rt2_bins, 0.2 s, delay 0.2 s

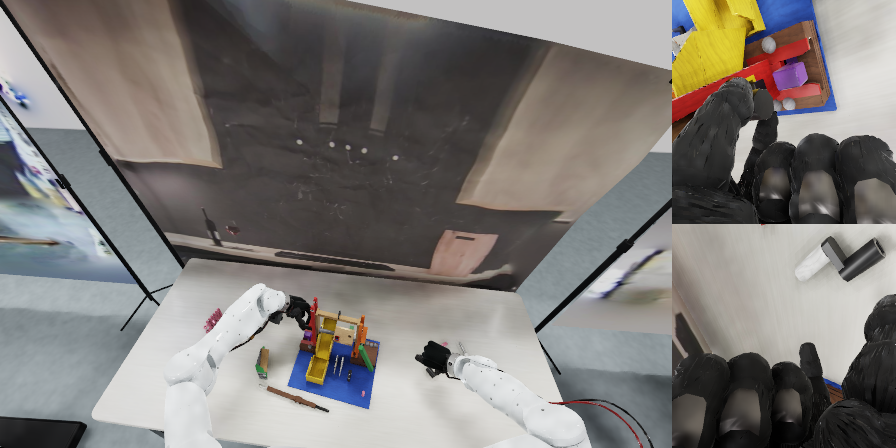R 424 -378 100, 1 -6 -100, -76 -65 3, 53, tips -17 -108 188, -18 -178 187, -4 -125 121, 9 -127 110, 20 -126 101. L 521 90 132, -55 -60 -58, 79 -15 -60, 15, tips 9 124 183, 0 161 181, 1 125 124, 13 124 111, 23 124 101. Camera -57 -39 1274, 71 3 -71, 5 -100 1

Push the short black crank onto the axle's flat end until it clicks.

0 128 122 120 132 129 122 116 128 128 128 128 128 128 128 128 128 128 128 128 128 128 128 128 128 128 128 128 128 255 128 128 128 128 128 128 128 128 128 128 128 128 128 128 128
